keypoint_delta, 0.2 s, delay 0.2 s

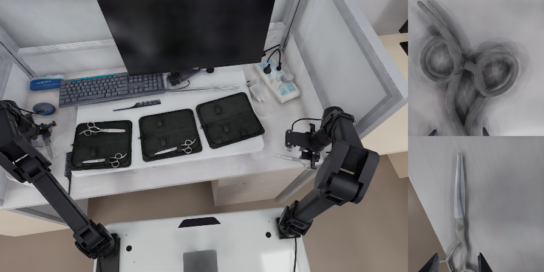R 357 861 365, -17 99 2, 20 1 98, 31. L -662 904 438, -2 100 4, 84 0 54, 32. Camera 917, -1 89 46, 100 1 0

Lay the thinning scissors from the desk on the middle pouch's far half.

R500500500501500504499500496 L500500500496500498504500502
